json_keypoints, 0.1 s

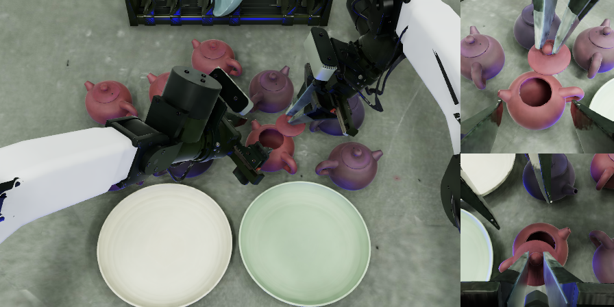R 428 -102 112, -14 63 -77, 99 14 -6, 12. L 400 -39 95, 46 -62 -64, -81 -59 -2, 61. Camera -15 -3 724, 52 0 -85, 1 -100 1
{"right": {"points": [444.5, -177.7, 204.2, 412.2, -104.7, 113.2, 443.9, -100.1, 111.3]}, "left": {"points": [344.7, 34.5, 171.9, 367.4, -63.1, 94.4, 433.0, -15.5, 96.1]}}

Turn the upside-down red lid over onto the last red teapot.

{"right": {"points": [447.0, -180.5, 199.0, 422.0, -109.9, 104.8, 441.7, -106.4, 104.3]}, "left": {"points": [356.2, 31.3, 169.3, 371.9, -65.1, 88.4, 439.5, -19.6, 88.5]}}
